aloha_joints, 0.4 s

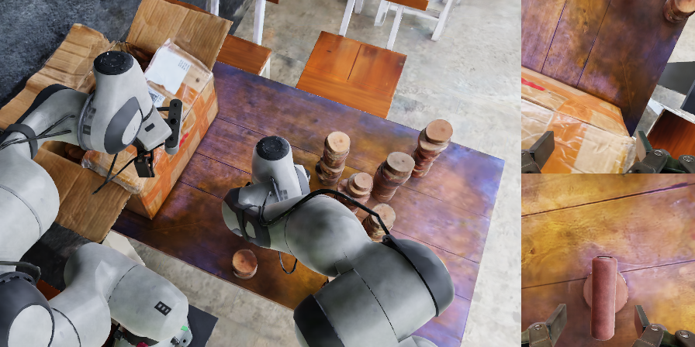R joints -107 -23 158 -123 15 143 49, 364 151 76, 0 0 -100, -16 -99 0, 74. L joints -5 -43 28 -156 22 115 73, 307 431 264, -1 0 -100, -92 -40 1, 88. Camera -108 -40 1269, 43 19 -88, 41 -91 0
[-0.094, -0.742, 0.496, -2.719, 0.376, 2.005, 1.278, 1.00, -1.867, -0.396, 2.753, -2.150, 0.267, 2.496, 0.854, 0.84]

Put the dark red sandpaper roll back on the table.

[-0.094, -0.742, 0.496, -2.719, 0.376, 2.005, 1.278, 0.99, -1.876, -0.473, 2.771, -2.150, 0.333, 2.566, 0.851, 0.75]
